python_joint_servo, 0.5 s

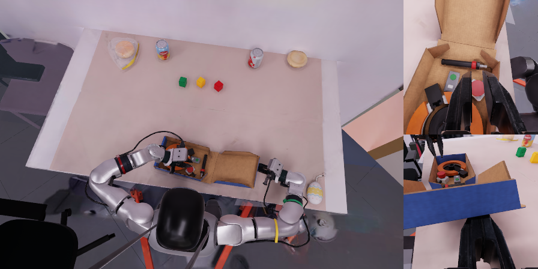R joints -33 -86 62 29 90 -34 84, 256 -237 109, 33 90 -29, 94 -35 -1, 0. L joints -73 73 -73 -21 -66 19 -37, 238 18 99, -1 -80 -60, -100 -3 5, 13. Camera 2 -39 1057, 36 2 -93, 10 -99 2
right.servo_j([-0.578, -1.504, 1.081, 0.507, 1.571, -0.585, 1.469])
right.gripper.move(0.000)
left.servo_j([-1.282, 1.276, -1.280, -0.373, -1.150, 0.340, -0.643])
left.gripper.move(0.013)

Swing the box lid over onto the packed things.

right.servo_j([-0.706, -1.653, 1.053, 0.123, 1.491, -0.402, 1.217])
left.servo_j([-1.188, 1.443, -1.260, -0.162, -1.063, 0.196, -0.868])
left.gripper.move(0.007)
